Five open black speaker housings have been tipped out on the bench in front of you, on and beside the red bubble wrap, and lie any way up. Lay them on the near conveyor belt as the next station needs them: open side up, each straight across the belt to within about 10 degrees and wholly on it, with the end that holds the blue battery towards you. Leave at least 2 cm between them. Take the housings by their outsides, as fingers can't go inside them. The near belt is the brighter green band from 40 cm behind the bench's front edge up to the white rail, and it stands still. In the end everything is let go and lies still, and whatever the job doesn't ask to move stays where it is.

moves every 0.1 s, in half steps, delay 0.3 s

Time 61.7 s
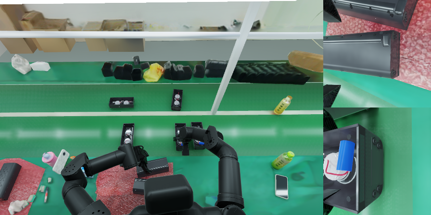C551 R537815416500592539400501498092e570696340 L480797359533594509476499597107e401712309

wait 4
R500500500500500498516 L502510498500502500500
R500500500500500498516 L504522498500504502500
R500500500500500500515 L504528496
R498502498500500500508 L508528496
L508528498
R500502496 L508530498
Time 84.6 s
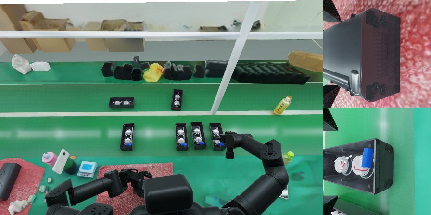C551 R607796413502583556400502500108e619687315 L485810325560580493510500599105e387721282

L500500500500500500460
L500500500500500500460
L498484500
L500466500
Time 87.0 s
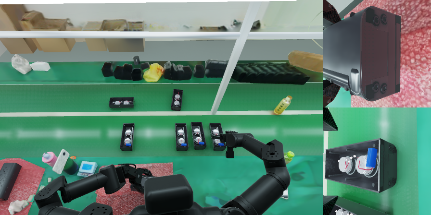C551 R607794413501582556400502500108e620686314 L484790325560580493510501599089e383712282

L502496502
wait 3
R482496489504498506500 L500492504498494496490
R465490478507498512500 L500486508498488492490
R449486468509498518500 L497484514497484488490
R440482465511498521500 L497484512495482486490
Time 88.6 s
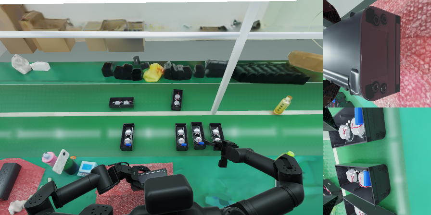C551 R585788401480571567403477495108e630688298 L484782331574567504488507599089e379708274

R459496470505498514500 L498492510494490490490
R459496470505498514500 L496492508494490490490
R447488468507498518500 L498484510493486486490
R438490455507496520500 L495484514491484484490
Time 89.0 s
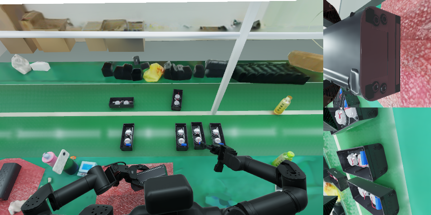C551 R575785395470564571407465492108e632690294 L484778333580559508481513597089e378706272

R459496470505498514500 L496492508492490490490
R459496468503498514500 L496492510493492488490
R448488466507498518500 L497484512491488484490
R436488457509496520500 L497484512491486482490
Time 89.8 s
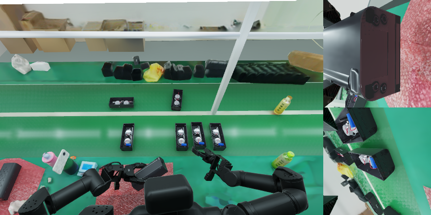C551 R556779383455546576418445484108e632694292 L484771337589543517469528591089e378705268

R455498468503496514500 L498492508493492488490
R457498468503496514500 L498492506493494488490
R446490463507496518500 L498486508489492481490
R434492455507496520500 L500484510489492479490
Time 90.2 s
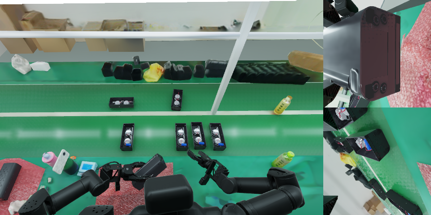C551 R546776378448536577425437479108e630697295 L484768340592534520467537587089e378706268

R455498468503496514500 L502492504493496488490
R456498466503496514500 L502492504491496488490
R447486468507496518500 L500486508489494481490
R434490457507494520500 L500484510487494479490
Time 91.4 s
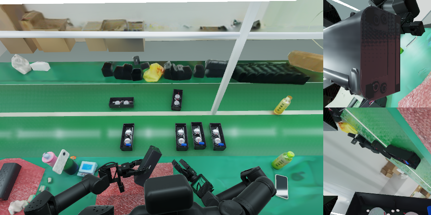C551 R516768359435502576454419463108e616719306 L482758346596506527475564573089e379710268

R457494472503496512500e481546473 L500490506493500486490e508520498
R463496474503498514500 L502490506493500486490
R453486470509498518500 L500482510489500481490
R438486459509494520500 L500482510487500479490
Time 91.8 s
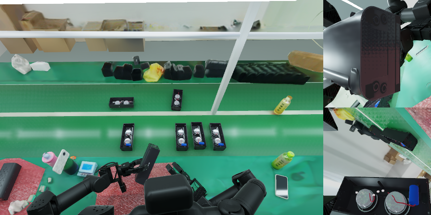C551 R506765352433490573465417457108e609728306 L482755348596496529483572568089e380713269

R459494472505496514500e475542469 L500488508493500486490
R463496478503498512500e480538463 L500490506495500486490
R465494478505498512500 L500488506493502486490
R461490474505496512500 L502490506493502486490
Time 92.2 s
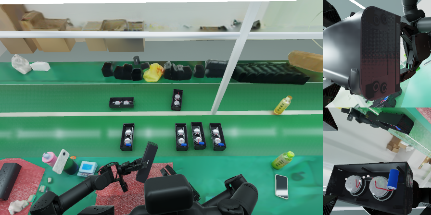C551 R496762346432478570477416451108e602737303 L482752350595486530491578563089e381716270

R471494481504498510500 L500490506495500488490
R482496489502500508500e489522469 L500494504496500492490
R484498491502500506500e494520466 L500496502496502494490
R488500491502500504500 L502494502496502494490
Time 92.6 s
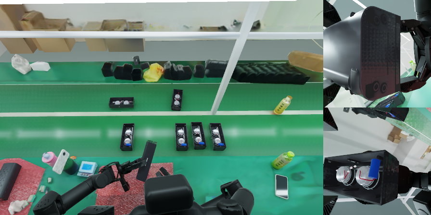C551 R489760342433469568485416447108e597743298 L482750351593479530499581559089e383718271

R486498491502500504500 L502492502498502494490
R486498491502500504500 L500494502
R490498494502500504500e495512480 L500496502498500496490
R492498494e499510478 L500494502
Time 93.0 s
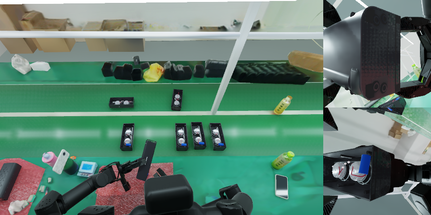C551 R486759340434466567489417446108e595747294 L482749352592476530503582557089e383719271

R494500496502500502500 L502494500498502496490
R492502496502498504500 L502494498498502494490
R492500498 L502496500
R496500498
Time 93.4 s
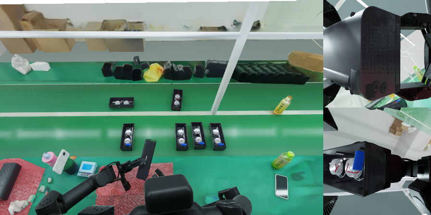C551 R484758338434463566491417445108e593749291 L481748352592474531504583556089e384720272

Re501504488
Re501504488
R502504502
hold
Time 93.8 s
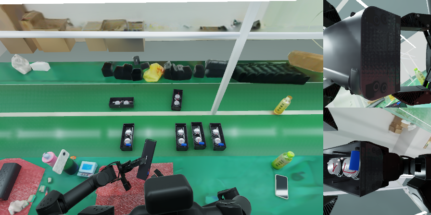C551 R483758337434462565493417444108e592749290 L482748353591473530506583556089e384720272

hold
hold
hold
hold
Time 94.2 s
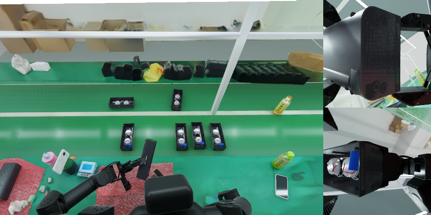C551 R483758338435462565493417444108e592750289 L482748352591472530507583556089e384720272

hold
R494492506
R487486513502500502500
R483480517
R483482517502500504500
R483484517
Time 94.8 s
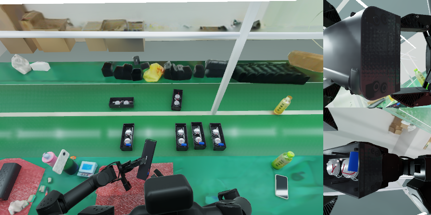C551 R482758338434462565493417444108e592750290 L482748352591472530507583556089e384720272

R481486519
R481486521
R483486519
R489490512
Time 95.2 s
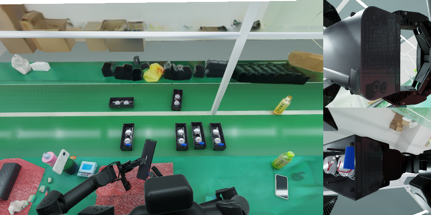C551 R479755341435460565494418444108e590750292 L482748352591472530507583556089e384720272

R492494510
R490494510
R489492512
R492494510
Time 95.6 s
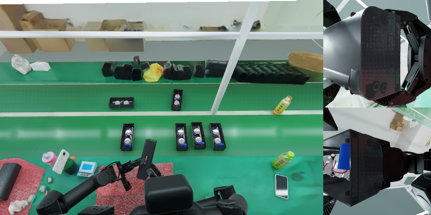C551 R476753344435460565494418443108e588750294 L482748352591472530507583556089e384720272

R496496506
R496498506
R494496508
R494494510
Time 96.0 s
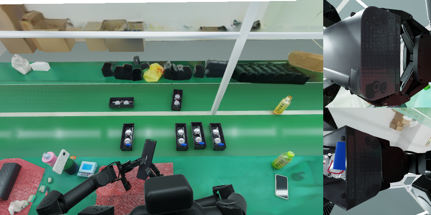C551 R474752346435460565494418443108e586750295 L482748352591472530507583556089e384720272

R496496508
R498498504500500500460
R498500502500500500460
R498500502500500500460
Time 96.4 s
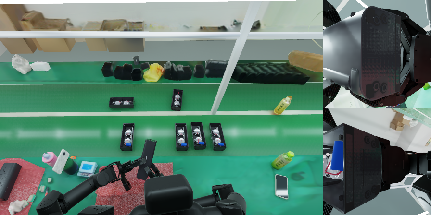C551 R473751347435460565494418443108e586750296 L482748352591472530507583556089e384720272

R500498502500500500460
R500498502500500500460
R500498500500500500460
R500500500
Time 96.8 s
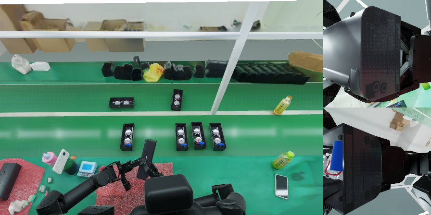C551 R473751347435460565494418443092e586750296 L482748353591472530507583556089e384720272

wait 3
L500500500500500500519
L500500500500500500519
L500500500500500500517
R500494500 L498502502498500500509
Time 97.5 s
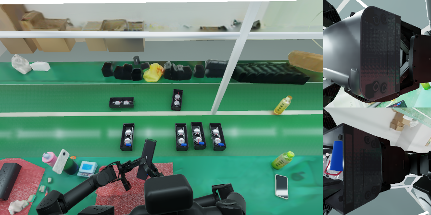C551 R473751347435460565494418443092e586750296 L482747353591472530507583556089e384720272

R500494500
R500496500
hold
hold
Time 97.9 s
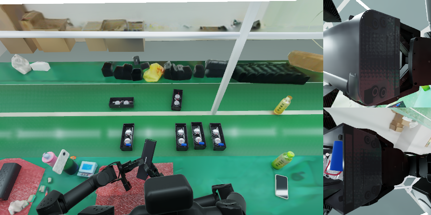C551 R473752347435461565494417444092e586750296 L482747352591472530507583555107e384720272

L486504497
L474508491
L463516488
L461516486
L465516486
L478514489
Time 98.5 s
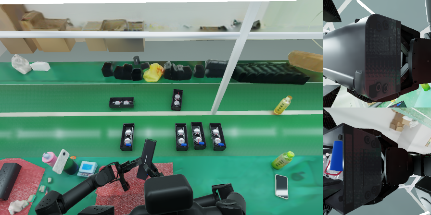C551 R473751348435460565494418443092e586750296 L478748352591471530508583556107e383719271

L484512491
L484510491
L482510491
L486510491
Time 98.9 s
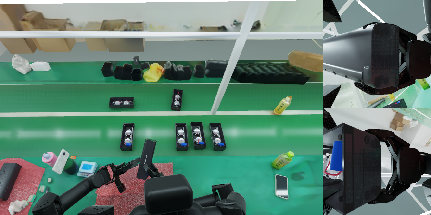C551 R473751347435460565494418443092e586750296 L473749350591472530508583556107e382717270

L490510494
L490508494
L490508494
L490508494
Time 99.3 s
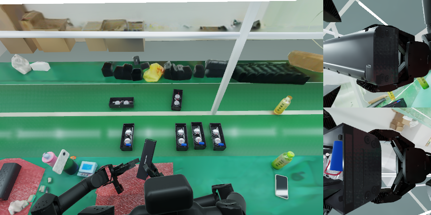C551 R473751347435460565494418443092e586750296 L470750349591472530507583556107e382716269

L492508494
L496506496
L498506496
L500504496
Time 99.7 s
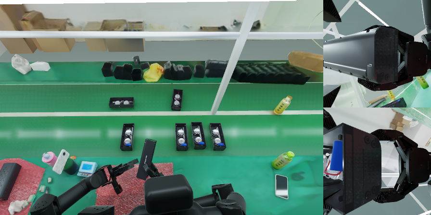C551 R473751347435460565494418443092e586750296 L468751348591472530507583556107e381716269

L500504496
L500504496
L500504496
hold
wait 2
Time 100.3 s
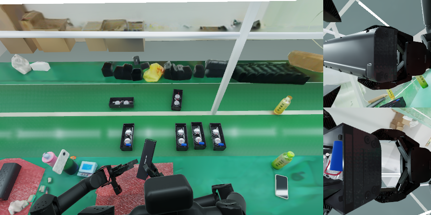C551 R473751347435460565494418443092e586750296 L468752348591472530507583555107e381716268

hold
R515508487
R527516473
R539536486493502488490
R542546504489506477490
R537544530487508471490
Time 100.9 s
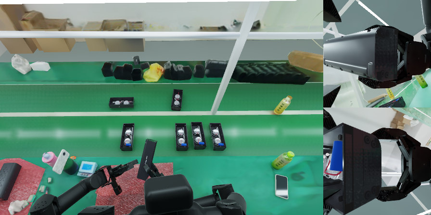C551 R475752346435459565494418443092e587750296 L468752348591472530507583555107e381716268

R526538545485508469490
R521530555485508469490
R519526559487508467490
R517524559487506467490
